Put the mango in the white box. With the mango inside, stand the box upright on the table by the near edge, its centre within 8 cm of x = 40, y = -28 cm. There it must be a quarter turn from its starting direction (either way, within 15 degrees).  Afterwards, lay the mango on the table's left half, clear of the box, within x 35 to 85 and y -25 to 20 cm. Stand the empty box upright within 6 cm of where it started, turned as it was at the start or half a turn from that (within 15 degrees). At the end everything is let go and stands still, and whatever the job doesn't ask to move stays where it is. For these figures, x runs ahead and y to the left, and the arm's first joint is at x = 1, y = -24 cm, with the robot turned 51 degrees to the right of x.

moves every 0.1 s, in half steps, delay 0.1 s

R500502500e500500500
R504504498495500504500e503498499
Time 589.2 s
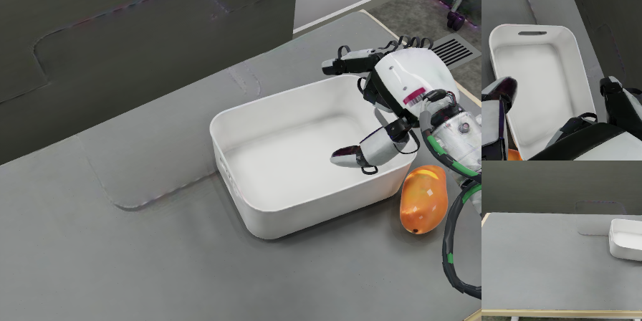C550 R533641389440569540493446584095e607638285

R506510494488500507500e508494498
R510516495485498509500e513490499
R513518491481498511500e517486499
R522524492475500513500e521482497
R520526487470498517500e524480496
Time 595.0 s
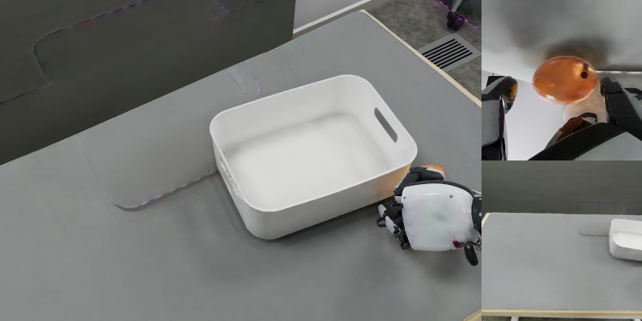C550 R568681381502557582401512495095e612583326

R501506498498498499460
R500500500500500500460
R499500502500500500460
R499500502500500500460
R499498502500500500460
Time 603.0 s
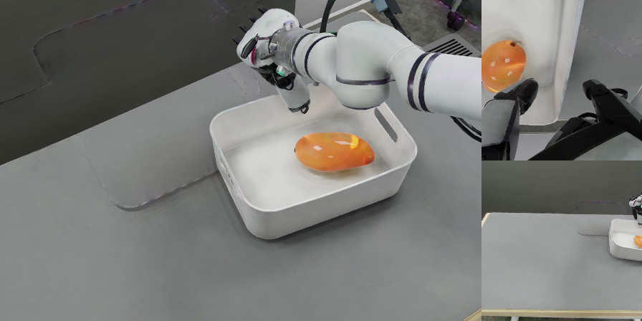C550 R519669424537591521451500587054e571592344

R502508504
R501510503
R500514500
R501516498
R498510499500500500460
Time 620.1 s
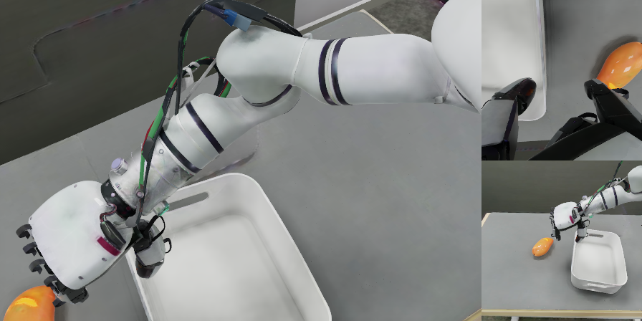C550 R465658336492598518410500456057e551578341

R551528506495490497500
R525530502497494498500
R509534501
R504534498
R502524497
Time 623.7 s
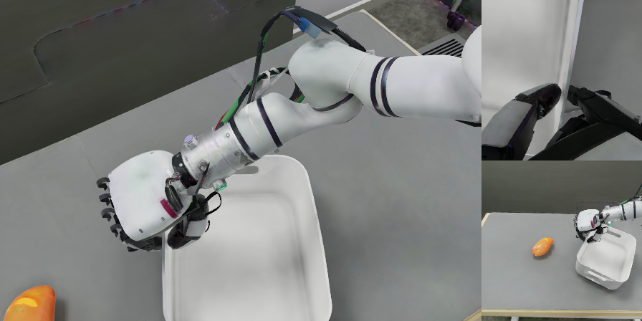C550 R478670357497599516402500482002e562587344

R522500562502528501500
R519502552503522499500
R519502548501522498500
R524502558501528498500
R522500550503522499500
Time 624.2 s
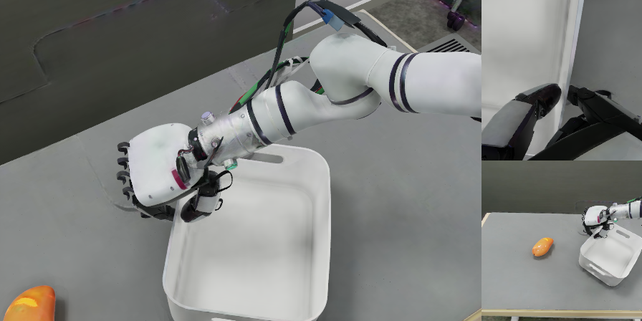C550 R482671369500599516400500501002e566587344

R524500548503520499500
R527498558502526501500
R524500551503522499500
R527502551501522498500
R530502557501528498500
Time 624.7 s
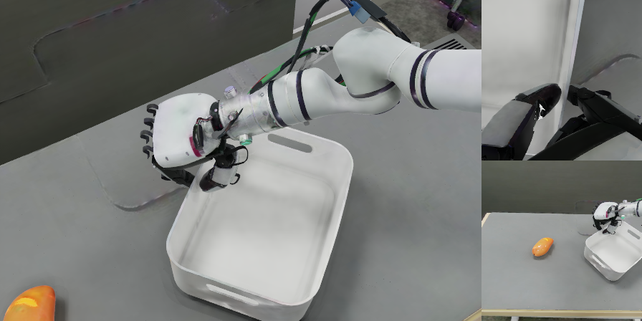C550 R487670381503599516402499521002e570587344

R529502552501524498500
R529502547501522498500
R534502555501526498500
R532502549503522499500
R532500549503522499500
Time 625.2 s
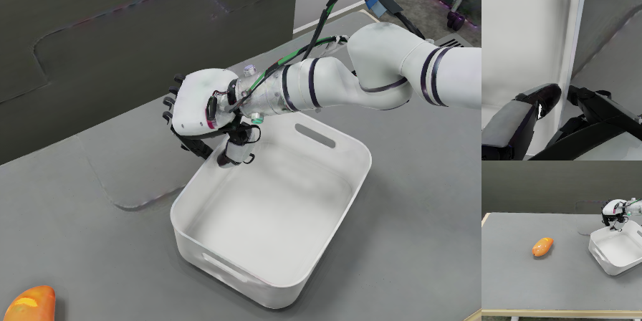C550 R493670393507599515409500541002e572587344

R538500555501528498500
R532502547501522498500
R535502546501522498500
R541502555501528498500
R535500546502522497500
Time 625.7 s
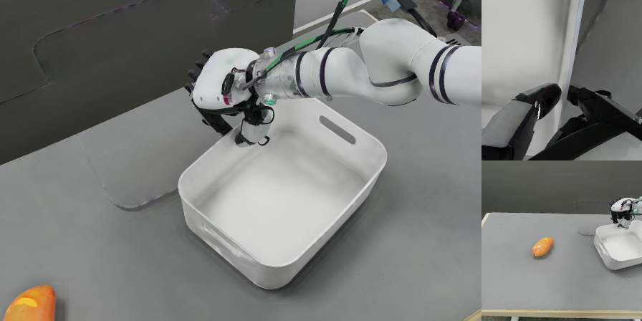C550 R500670404509599513419500558002e573587344

R537502545502522497500
R543500551503528499500
R537500543503522499500
R537502538501520498500
R536500540501522498500
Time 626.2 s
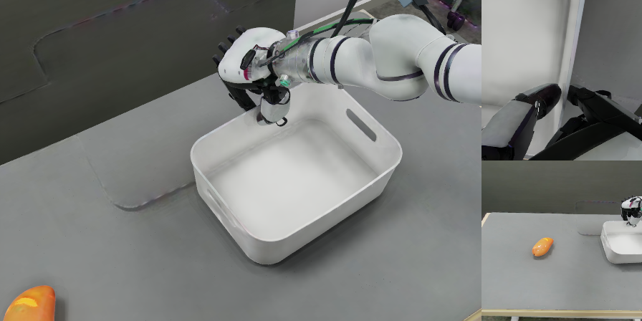C550 R508670414511599511432499573002e574588344

R540502542502522497500
R524502525502512497500
R520504520502508497500
R520504520501510498500
R525504521501512498500
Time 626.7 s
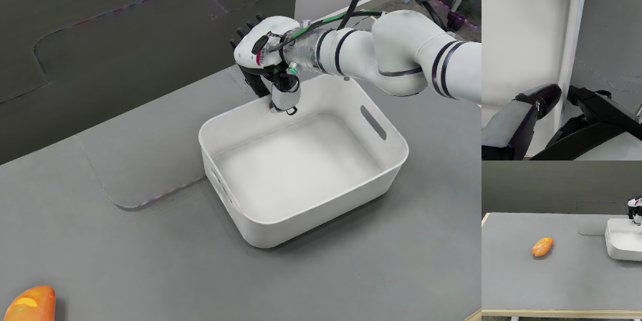C550 R513670421513599510442499581002e572589344

R521504518499510497500
R518504516501508498500
R513500513502504497500
R512504510501506498500
R514506511502506497500
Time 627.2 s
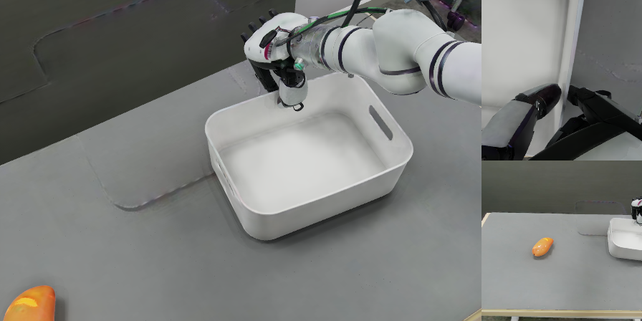C550 R517671424514599508448500585002e571589344

R514508511501506498500
R512506510
R508504505
R505502503
R504502500
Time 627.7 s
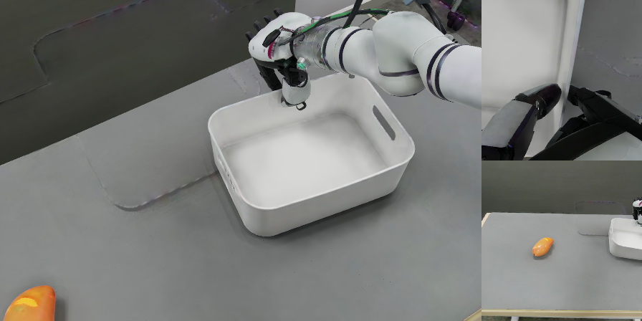C550 R518672425514599508450500587002e570591344

R504500500
R506500502
R507500504
R505500503
hold
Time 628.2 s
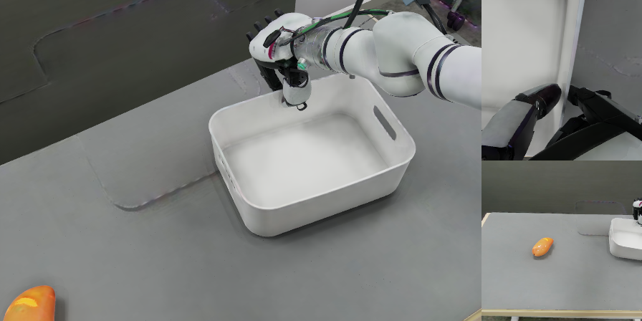C550 R518673425514599508450500587002e570591344

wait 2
R500500500500502500530
R500500500500502500530
R500500500500500500523
R498498499500500500514
R500500500500500500509
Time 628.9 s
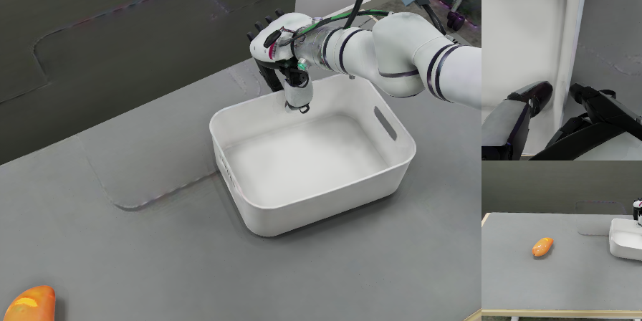C550 R519673425515598509451500587020e570591344

R500500500500500500507
R500500500500500500506
R500500500500500500505
R500500500500500500505
R500466500500500500516
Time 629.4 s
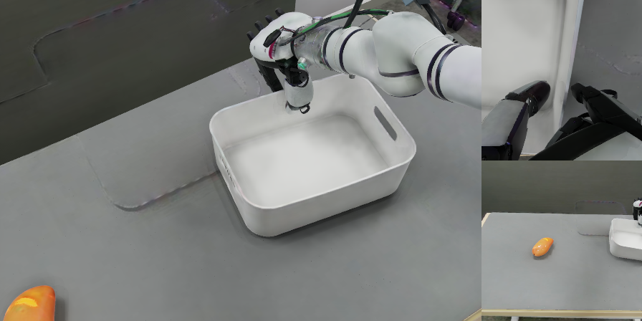C550 R519672426515598509451500587024e571589344

R499432497500500500516
R505412492503500499530
R510416480501500498526
R513422468500500500540
R514422464501498498533
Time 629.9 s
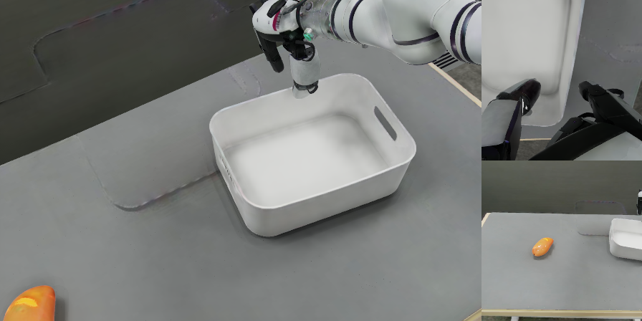C550 R520656422515599508451500587050e574575342

R506454475500500500523
R503482492502500501513
R501500498500500500509
R500498500499500502506
R497498501500500500505
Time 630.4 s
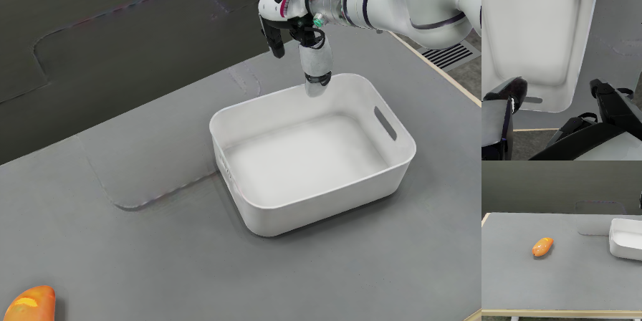C550 R521649418515598509450500587074e578567340

hold
hold
hold
hold
hold
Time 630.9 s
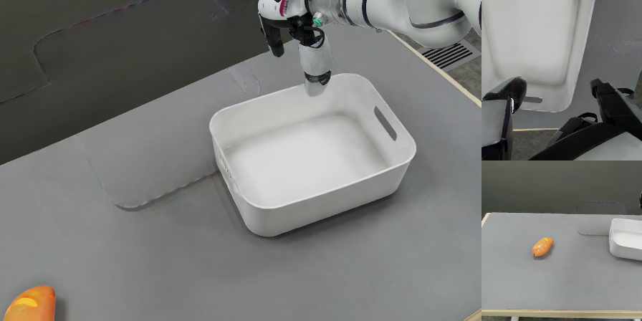C550 R521648418515598509450500587075e577566340

hold
hold
hold
hold
hold
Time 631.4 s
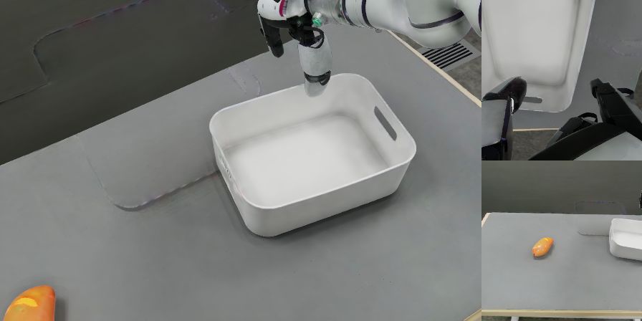C550 R521648418515598509450500587075e577566340

hold
hold
hold
hold
hold
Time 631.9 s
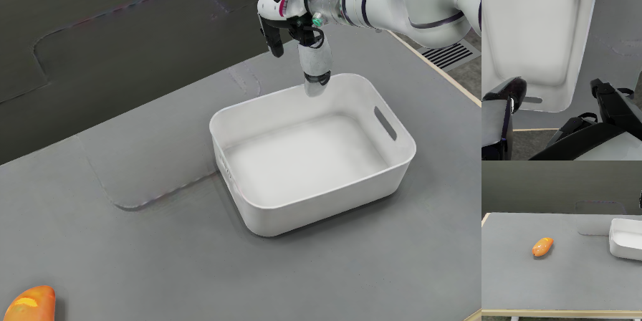C550 R521649418515598509450500587075e577566340

done
